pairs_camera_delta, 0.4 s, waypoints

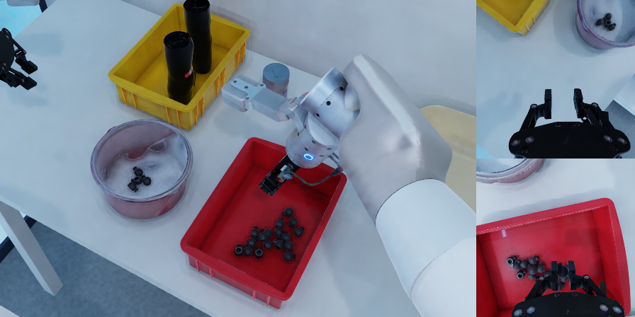R 52 36 906, -28 36 89, 62 -64 46, 13. L -337 -136 925, 46 46 76, 16 80 -58, 27. Camera 853, 0 -59 -81

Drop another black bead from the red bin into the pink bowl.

R: position x=-137 y=-40 z=+6 rotation rx=+2.4 ry=-7.9 rz=-3.8 grip=-13 | L: position x=+0 y=+0 z=+0 grip=+1
